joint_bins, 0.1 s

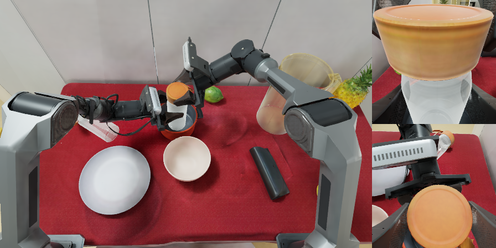R joints 19 131 -108 54 66 -98, 431 11 185, -3 79 -61, 100 6 4, 68. L joints -11 135 -73 72 -65 -30, 430 11 112, 26 -94 -24, -97 -26 -2, 62. Camera -2 -1 702, 53 -2 -85, -1 -100 2

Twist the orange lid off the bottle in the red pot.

128 125 130 128 126 131 134 128 128 128 128 128 128 132
